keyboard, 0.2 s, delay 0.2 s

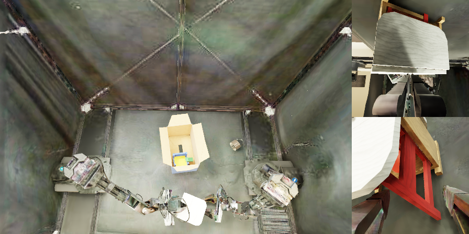R 147 1194 81, -93 35 11, 28 50 82, 52. L 59 1120 71, 85 52 6, -7 1 100, 0. Camera 1239, 1 90 44, 100 -1 0

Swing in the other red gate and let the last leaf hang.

R> a2 r19 L> f1 w1
